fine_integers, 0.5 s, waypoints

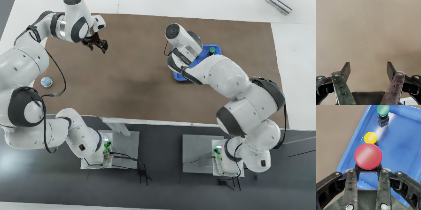R 549 -127 158, 38 -35 -86, -84 -52 -16, 34. L 476 393 202, 1 -1 -100, -21 -98 1, 71. Camera -152 28 1127, 33 1 -94, 6 -100 1
54879,-12749,15793,25250,-14784,7920,3397,47558,39265,20241,31112,-3259,155,7066

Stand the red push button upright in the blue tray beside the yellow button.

59102,-10692,5854,23634,-11872,9364,23,47631,39198,20209,31174,-3282,158,7128
